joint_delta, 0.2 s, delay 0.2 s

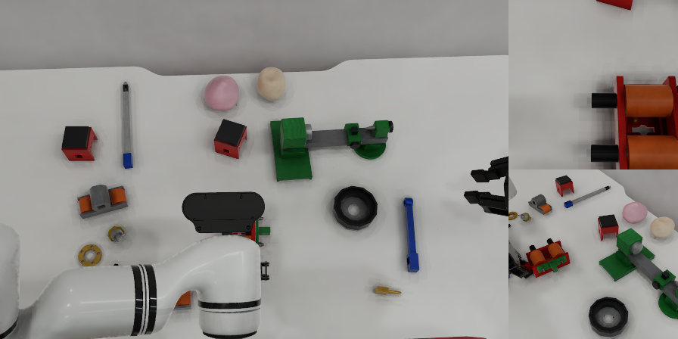R joints 13 73 -99 -72 106 68 -74, 358 -271 190, 30 60 -74, 88 -47 -2, 28. L joints -53 -116 157 75 -27 -68 -90, 312 50 21, 33 -1 -94, -4 -100 0, 25. Camera 95 37 796, 45 -2 -90, -5 -100 0

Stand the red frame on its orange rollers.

R469533502477536480626532 L566600481671538516441475
